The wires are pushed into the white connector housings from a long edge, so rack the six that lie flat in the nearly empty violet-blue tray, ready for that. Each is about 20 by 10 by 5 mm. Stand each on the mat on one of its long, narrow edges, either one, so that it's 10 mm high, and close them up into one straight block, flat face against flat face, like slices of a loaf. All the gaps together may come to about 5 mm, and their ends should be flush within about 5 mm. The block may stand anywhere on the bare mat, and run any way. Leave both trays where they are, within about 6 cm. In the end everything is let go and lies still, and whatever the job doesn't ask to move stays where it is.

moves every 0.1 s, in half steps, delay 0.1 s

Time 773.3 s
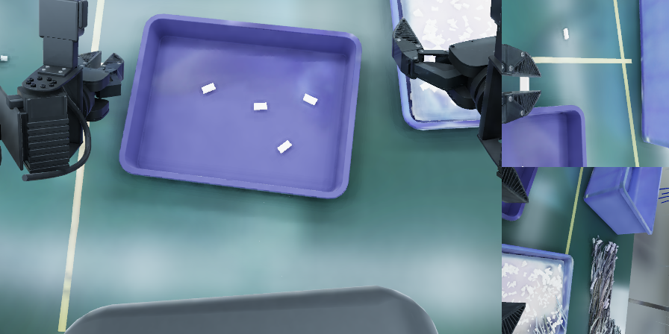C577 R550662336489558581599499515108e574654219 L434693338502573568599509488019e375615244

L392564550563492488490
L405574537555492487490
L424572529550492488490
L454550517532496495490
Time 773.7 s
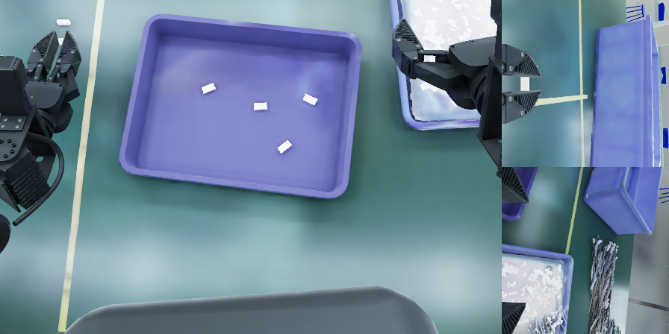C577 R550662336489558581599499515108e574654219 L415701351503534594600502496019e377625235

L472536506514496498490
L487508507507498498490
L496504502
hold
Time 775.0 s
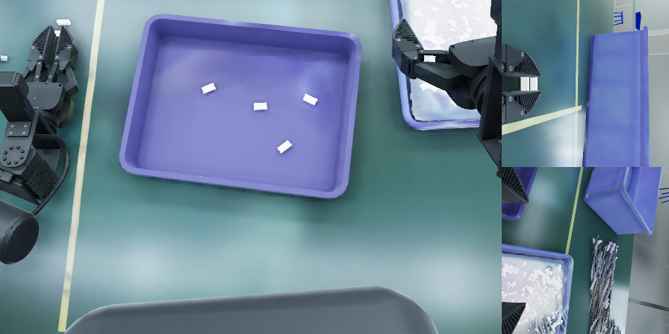C577 R550662336489558581599499515108e574654219 L411709358502523597600500498019e390639239

L501502516
L501502516
L500500513
L499498512
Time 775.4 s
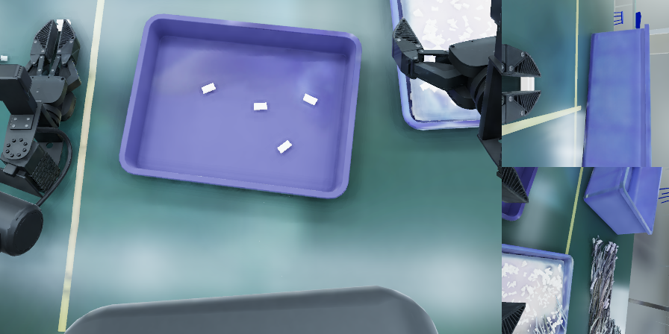C577 R550662336489558581599499515108e574654219 L411709360502523597600500498019e392640240

L498500509
L499502507
L499500504
hold
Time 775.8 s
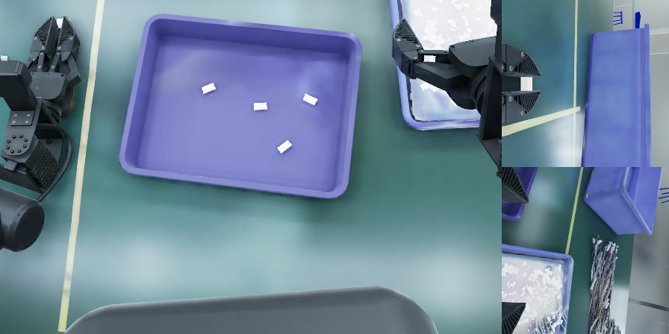C577 R550662336489558581599499515108e574654219 L411710362502523597600500498019e393640241

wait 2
L499500502500500500515
L499500502500500500515
L500500500500500500513
L502498501502500501506
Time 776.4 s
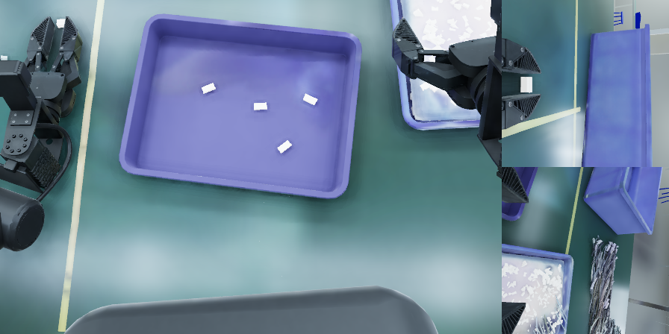C577 R550662336489558581599499515108e574654219 L411710362502523597600500498030e393640241

hold
hold
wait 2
L502486494497500500500
L504474488
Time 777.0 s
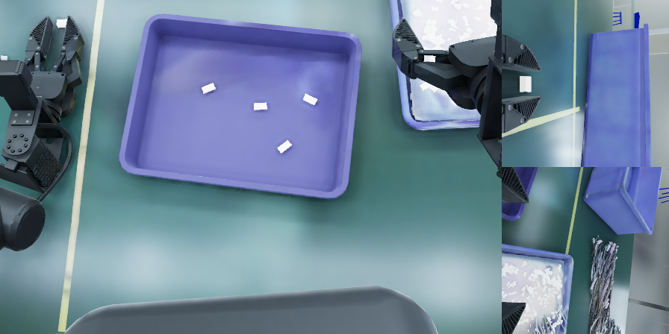C577 R550662336489558581599499515108e574654219 L411709362502523597600500498033e392639241

L522446474484502501500
L541428461473502499500
L572422457464502497500
L595442453454502497500
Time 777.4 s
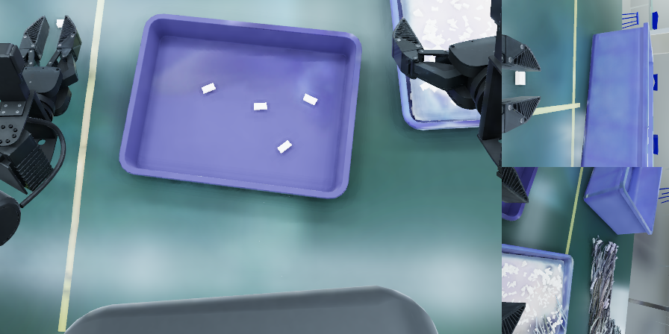C577 R550662336489558581599499515108e574654219 L415700356500538593600501500033e380628239

L621460455452504496500
L626472462454504497500
L634484462453504499500e544526557
L632484464456502498500e564540568
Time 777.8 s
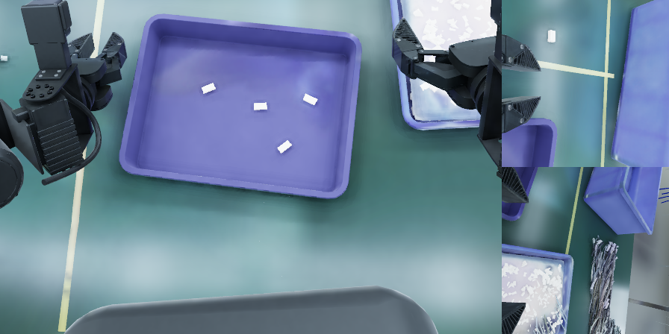C577 R550662336489558581599499515108e574654219 L437696345500569572600500500033e379621246

L633486466454500497500
L628490466453500499500
L626496469453500499500
L625506466453500499500
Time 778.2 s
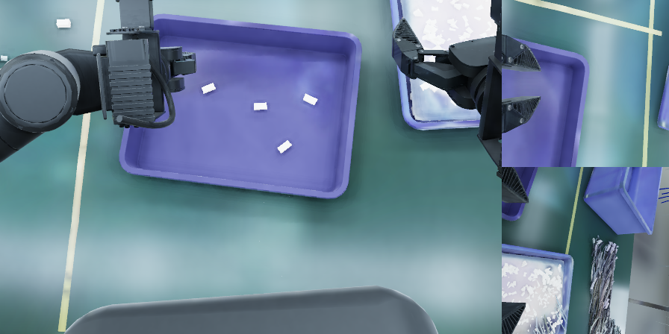C577 R550662336489558581599499515108e574654219 L463695336500590543600499500033e395627261

L613528466452498500500
L601546468452498500500
L572552475458498502500
L553548481465500503500e588466546
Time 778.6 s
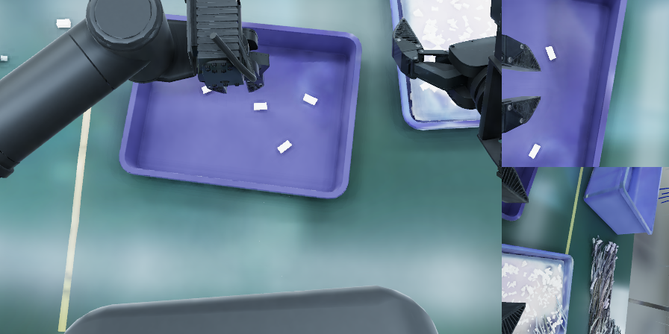C577 R550662336489558581599499515108e574654219 L485702328501600509600499502033e418629274

L527534491479498501500e551464535
L506518502492500504500
L499510502
L504504498
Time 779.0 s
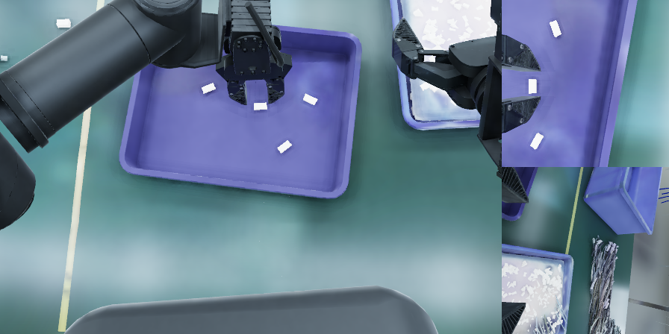C577 R550662336489558581599499515108e574654219 L491708326500600495600500502033e429624280

hold
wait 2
L501506498
L502512501
L499512502
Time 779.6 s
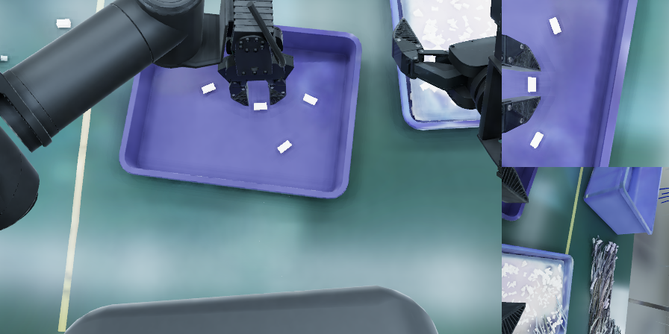C577 R550662336489558581599499515108e574654219 L491708326500600495600500502033e430624281

L499512502e500484510
L500514503500498500500e500482510
L494512505
L496510502
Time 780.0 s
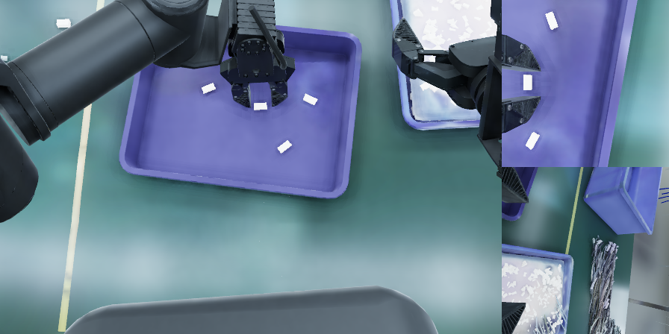C577 R550662336489558581599499515108e574654219 L492711326500600495600500503033e431622282

L501506498
L500506497
L498506496e495488506
L499508494e494486508
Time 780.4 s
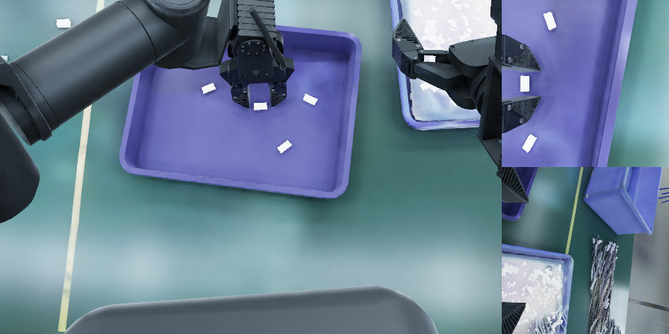C577 R550662336489558581599499515108e574654219 L492712326501600495600500503033e431622282

L494506498
L500500500
hold
hold
